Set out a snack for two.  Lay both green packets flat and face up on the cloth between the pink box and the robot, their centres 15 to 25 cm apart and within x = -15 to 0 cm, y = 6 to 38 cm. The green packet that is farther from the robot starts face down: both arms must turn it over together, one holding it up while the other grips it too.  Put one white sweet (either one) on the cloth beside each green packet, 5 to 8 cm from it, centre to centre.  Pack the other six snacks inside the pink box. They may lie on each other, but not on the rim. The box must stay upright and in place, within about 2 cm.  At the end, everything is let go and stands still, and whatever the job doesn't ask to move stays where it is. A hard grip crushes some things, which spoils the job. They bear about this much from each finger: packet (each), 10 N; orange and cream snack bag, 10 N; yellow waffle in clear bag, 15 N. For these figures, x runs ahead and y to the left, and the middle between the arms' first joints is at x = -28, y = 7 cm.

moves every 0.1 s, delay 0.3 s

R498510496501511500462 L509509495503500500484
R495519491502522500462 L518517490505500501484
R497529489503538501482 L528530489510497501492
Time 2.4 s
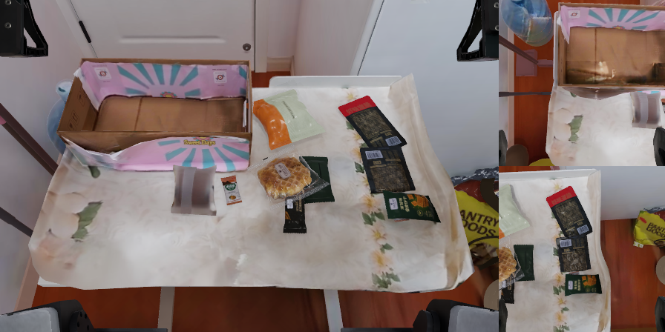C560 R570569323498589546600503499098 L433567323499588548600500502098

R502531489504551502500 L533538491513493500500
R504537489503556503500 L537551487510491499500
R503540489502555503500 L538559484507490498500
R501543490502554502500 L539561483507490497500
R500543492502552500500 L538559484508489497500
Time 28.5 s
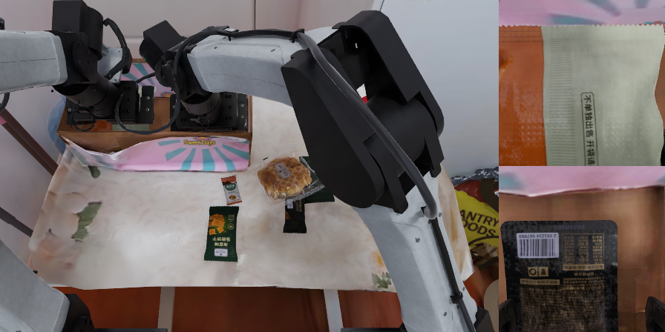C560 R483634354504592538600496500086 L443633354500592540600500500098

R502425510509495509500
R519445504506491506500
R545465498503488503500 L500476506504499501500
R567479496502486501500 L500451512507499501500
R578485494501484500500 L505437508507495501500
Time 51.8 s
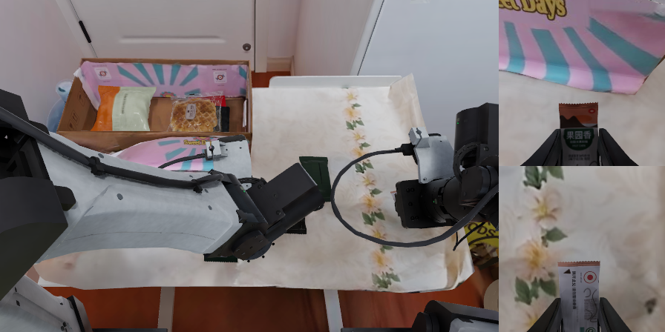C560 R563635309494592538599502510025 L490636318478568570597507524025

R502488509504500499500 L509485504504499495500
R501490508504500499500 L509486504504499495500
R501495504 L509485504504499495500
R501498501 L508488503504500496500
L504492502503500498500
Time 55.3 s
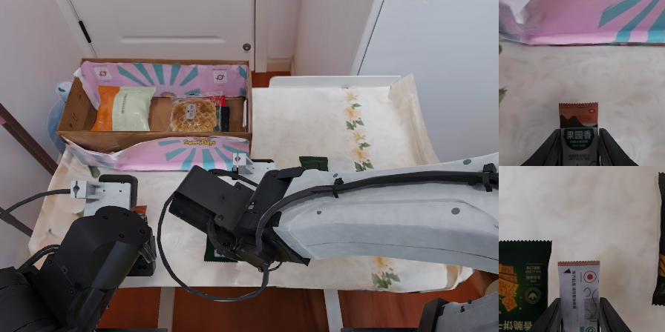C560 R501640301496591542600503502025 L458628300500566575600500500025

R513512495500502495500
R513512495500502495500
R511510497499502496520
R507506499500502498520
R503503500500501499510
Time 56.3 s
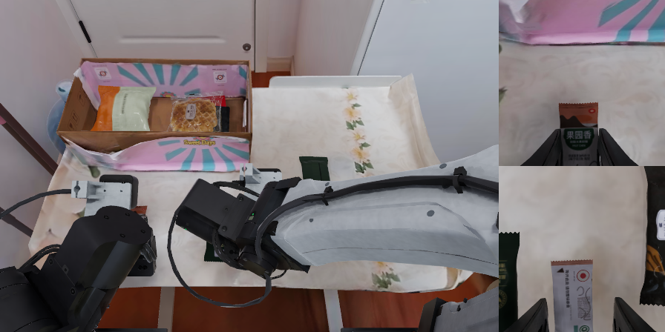C560 R505643300502591542600498500044 L458628300500566575600500500025

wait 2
R493477503501500503500
R486455506503500506500
R494443510503499507500
R502440514504497508500
R525455515503498506505 L504509505
R540468517502499504505 L510519511
R536492516500499501500 L506531507498500502500
R528515512497498497500 L500537501497500503500
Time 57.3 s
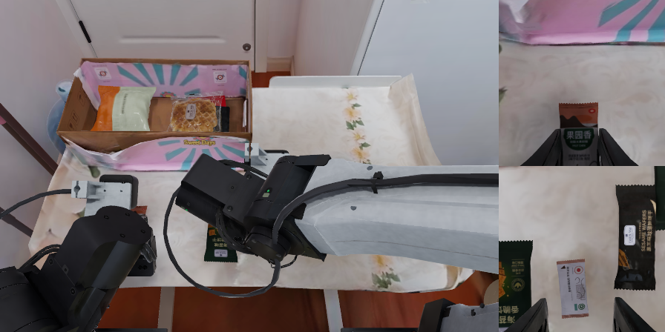C560 R511627304500590544600502498047 L460629302501564576600498500025

R514528508496496496500 L498531498498500502500
R509530506495496496500 L498525498
R505520502496496498500 L498514498
R502509500497497499500 L498507498
R500501499498497500500 L498501500
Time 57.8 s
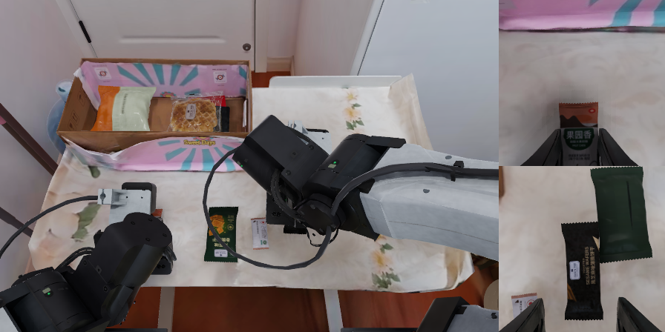C560 R520633309502590544600499495048 L461641303499566575600501500025

hold
hold
hold
L499499501502500500520
L499499500502500500520
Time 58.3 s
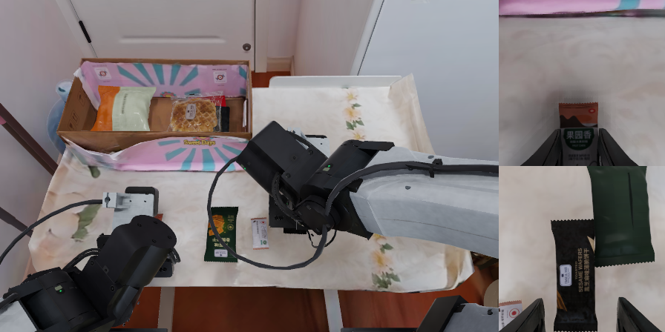C560 R520634309503590543600498497048 L460643303499567574600501501025

L499500500501500500510
hold
hold
hold
hold
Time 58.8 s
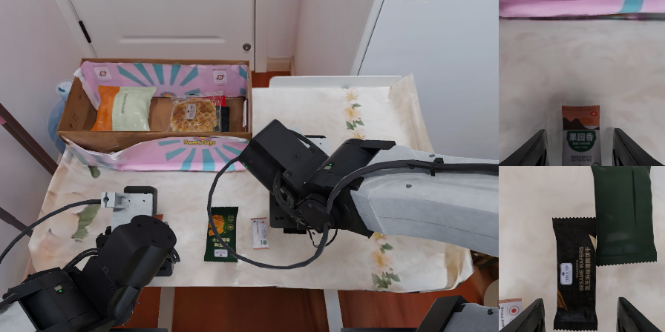C560 R520634309502591542600499498048 L460642303498567575600501502044

hold
hold
R499499501
R499499501
R499499501
R499499501
hold
R499499501
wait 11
R498503498
R496508495502500500500
R495512497502499500500
R498518497501497498500
R506527496497498496500
R511532495494499495500
R513531494493499495500
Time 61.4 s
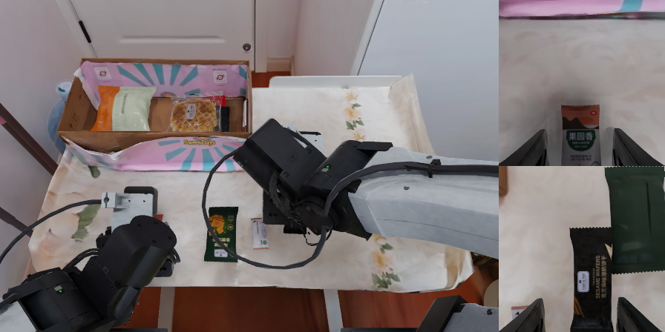C560 R516635312497588546600504498048 L460642303498567574600501502044

R513528492493498495500
R512521491495498495500
R511515491496499496500
R510513491496499496500
R510512491497499496500
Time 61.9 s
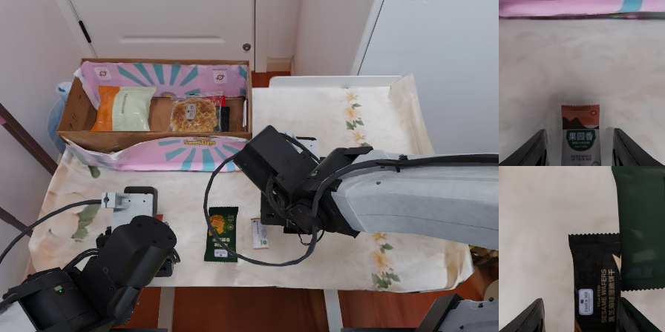C560 R517640313499589545600503498048 L460642303498567574600501502044

R510512491497499496500
R510512491496499496500
R510512491496499496500
R508510493497499497500
R506507495498499498500
R503503498
hold
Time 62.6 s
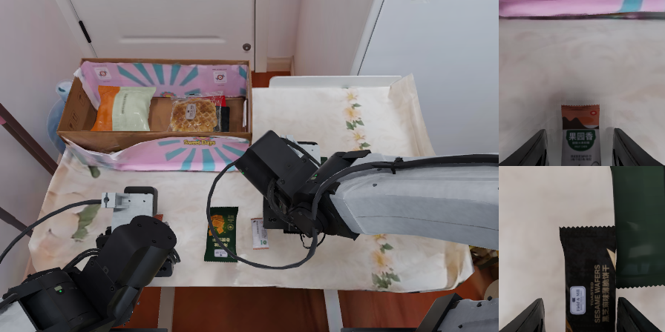C560 R519643311501591542600500498048 L460642303498567574600501502044

hold
hold
hold
R499499500500500500481
R499499500500500500481
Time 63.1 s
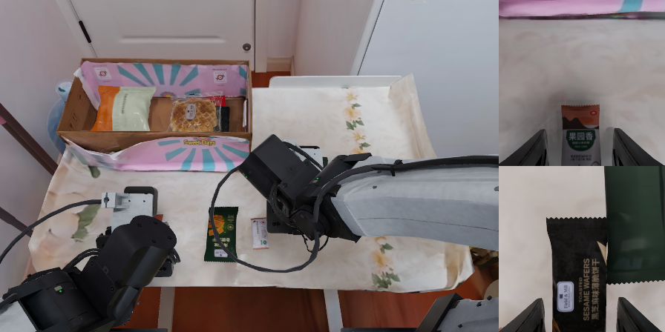C560 R520643310501591542600499499048 L460642303498567574600501502044

R499499500500500500491
R499500500
R494479505503500503500
R488458511505500505500
R491457508504500504500
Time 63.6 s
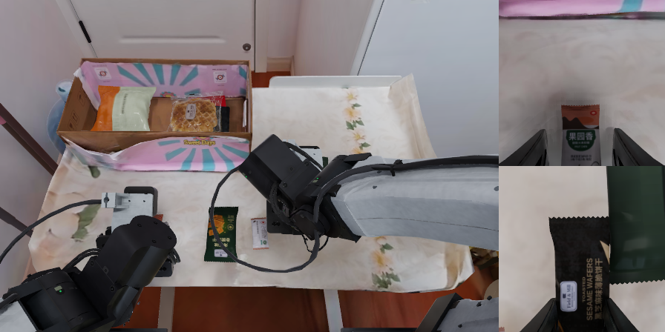C560 R520643310501591542600499499031 L460642303498567574600501502044

R494463505503500503500
R499480500
R497487502
R493487506503500503500
R493487506503500503500
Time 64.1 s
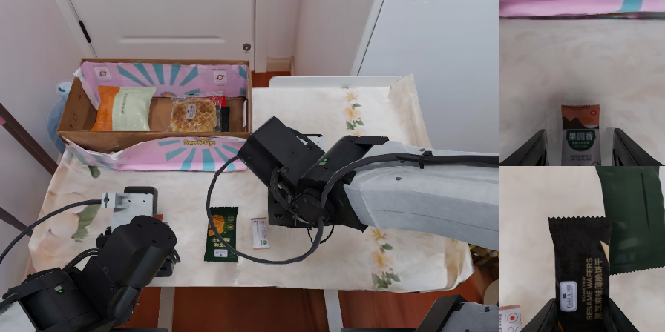C560 R521636309504592539600496499031 L460642303498567574600501502044

R493487506503500503500
R493487506503500503500
R494489505503500503500
R497493503502500502500
R499497501
